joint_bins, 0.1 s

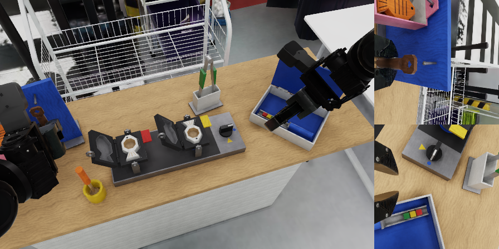R joints -102 -59 108 -89 -109 62 -5, 512 -277 184, 26 27 -93, 43 -89 -14, 30. L joints 49 130 31 -117 133 -9 45, 609 271 281, 79 10 -60, 12 -99 0, 16. Camera 155 77 835, 53 -17 -83, -30 -95 0

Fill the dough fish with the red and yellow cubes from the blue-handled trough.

127 124 131 130 151 129 153 77 128 128 128 128 128 128 128 0
